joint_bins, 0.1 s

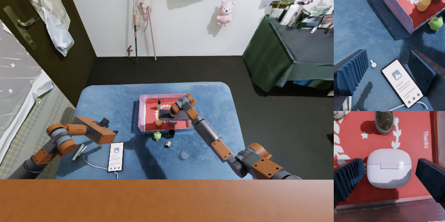R joints 133 -104 -122 -47 -1 72 36, 537 -41 44, 37 -2 -93, -3 -100 0, 69. L joints -86 -68 130 -128 -7 81 -16, 407 271 155, 43 -26 -86, -53 -85 0, 52. Torso joints 14. Base. Head 0 57. Camera 63 2 857, 54 -1 -84, 0 -100 1

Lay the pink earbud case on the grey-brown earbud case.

128 128 129 118 128 137 127 202 128 128 128 128 128 128 128 152 128 128 128 128 128 128
